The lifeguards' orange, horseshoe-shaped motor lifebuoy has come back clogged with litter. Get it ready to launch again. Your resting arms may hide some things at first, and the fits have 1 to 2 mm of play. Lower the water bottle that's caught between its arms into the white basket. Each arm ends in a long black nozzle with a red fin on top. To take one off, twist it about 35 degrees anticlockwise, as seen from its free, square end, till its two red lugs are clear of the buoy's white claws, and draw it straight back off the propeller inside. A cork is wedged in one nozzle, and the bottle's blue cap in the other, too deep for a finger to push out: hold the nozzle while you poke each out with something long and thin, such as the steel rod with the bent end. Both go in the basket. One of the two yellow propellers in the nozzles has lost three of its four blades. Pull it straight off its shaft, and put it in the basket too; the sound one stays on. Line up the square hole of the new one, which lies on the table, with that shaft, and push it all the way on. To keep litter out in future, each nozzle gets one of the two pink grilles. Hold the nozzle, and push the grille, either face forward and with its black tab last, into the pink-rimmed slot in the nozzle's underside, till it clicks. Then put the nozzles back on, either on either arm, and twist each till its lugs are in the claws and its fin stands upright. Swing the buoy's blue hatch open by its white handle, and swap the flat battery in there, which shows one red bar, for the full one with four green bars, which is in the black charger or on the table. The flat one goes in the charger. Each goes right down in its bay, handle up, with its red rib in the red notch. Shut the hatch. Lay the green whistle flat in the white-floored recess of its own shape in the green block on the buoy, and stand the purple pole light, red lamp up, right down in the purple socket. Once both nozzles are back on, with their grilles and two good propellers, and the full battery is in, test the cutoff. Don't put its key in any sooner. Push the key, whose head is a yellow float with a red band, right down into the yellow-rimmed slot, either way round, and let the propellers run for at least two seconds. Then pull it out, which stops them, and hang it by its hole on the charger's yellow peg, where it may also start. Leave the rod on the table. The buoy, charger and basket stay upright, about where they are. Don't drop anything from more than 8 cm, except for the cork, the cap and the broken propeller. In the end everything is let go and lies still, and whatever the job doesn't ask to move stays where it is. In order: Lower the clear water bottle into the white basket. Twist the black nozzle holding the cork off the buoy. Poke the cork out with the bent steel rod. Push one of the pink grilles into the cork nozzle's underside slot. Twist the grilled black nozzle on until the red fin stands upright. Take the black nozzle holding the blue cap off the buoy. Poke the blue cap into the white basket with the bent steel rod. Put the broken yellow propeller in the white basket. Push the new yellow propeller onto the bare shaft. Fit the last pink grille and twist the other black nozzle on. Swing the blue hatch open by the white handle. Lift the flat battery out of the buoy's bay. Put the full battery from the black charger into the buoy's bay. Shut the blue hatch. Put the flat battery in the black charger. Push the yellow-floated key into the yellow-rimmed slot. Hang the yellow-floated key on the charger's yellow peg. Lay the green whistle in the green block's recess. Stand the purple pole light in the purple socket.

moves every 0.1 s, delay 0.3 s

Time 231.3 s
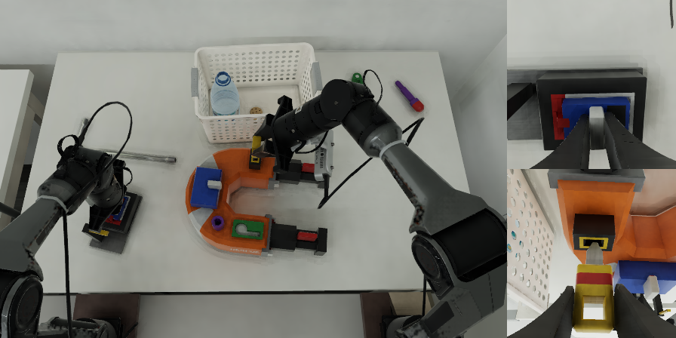C568 R503677334443582506492502400027 L430704312489599504523499597010

R500509501
R500509501
R500508501
R500509500
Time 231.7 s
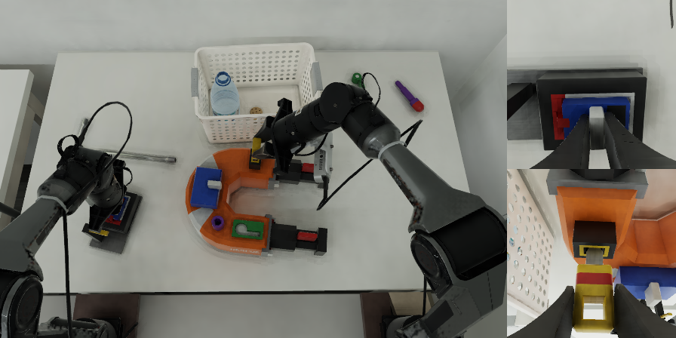C568 R503679334443582506492502400027 L430704312489599504523499597010

R500510500
R500511500
R500512500
R500512500
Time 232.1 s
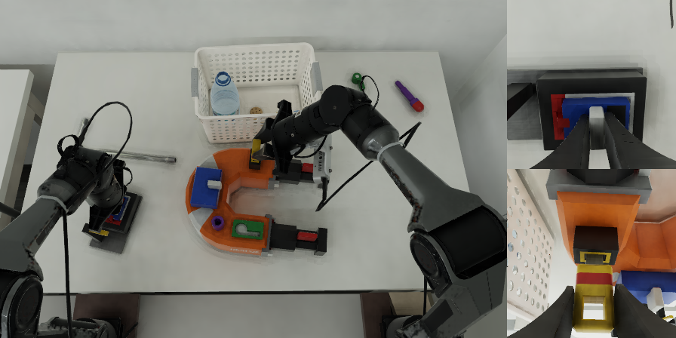C568 R503681334442581507492502400027 L430704312489599504523499597010

R500510500
R500500500
hold
hold
